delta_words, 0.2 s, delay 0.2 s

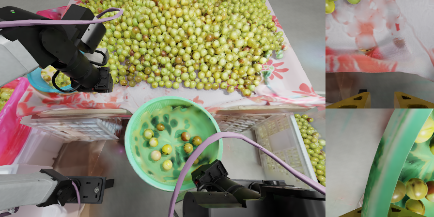R 93 398 -9, -22 94 26, -50 -34 79, 8. L -192 378 248, -1 97 25, 100 1 -1, 18. Camera 923, 0 91 42, 100 1 0

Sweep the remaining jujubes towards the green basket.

R right 38 up 12 away 49 tipaway 3 cw 2 tipright 3 close 8 L close 1
